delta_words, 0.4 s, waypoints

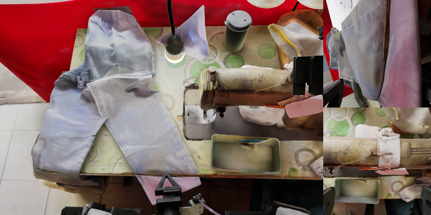R 279 505 273, 3 88 47, 100 -1 -3, 90. L -36 824 104, -10 53 84, 1 85 -53, 76. Camera 859, -6 92 39, 100 6 0

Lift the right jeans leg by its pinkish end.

L left 9 up 2 away 3 tipaway 1 tipleft 4 open 1
